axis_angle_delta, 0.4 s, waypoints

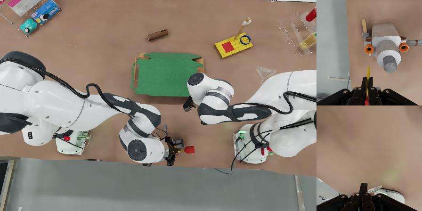R 51 -264 131, -30 -42 -86, 87 -49 -7, 0. L -117 -67 177, 4 -44 -89, 99 13 -2, 6. Camera -145 23 1114, 26 0 -96, 5 -100 1

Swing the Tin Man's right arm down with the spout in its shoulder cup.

right position: 3.9 6.0 1.1; rotation: -0.06 0.18 -0.98 43.2
left position: 6.9 0.0 2.8; rotation: 0.17 -0.29 -0.94 2.8; gripper: 0.0
